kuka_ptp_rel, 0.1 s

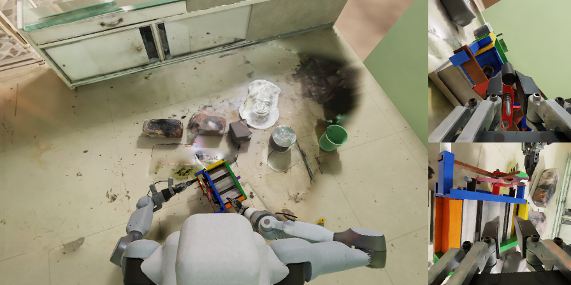R joints -45 20 -54 127 -45 -25 -7, 274 -83 246, 53 53 -66, 50 43 75, 19. L joints 60 -65 -10 -47 -56 16 74, 399 109 160, 46 -89 0, -39 -20 90, 16. Camera 46 15 1509, 41 -2 -91, 0 -100 2

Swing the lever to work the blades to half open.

R: GRIP(19.5)
L: PTP_REL {A1 -0.62, A2 -0.24, A3 0.23, A4 1.22, A5 -0.24, A6 1.26, A7 0.39}
L: GRIP(0.0)
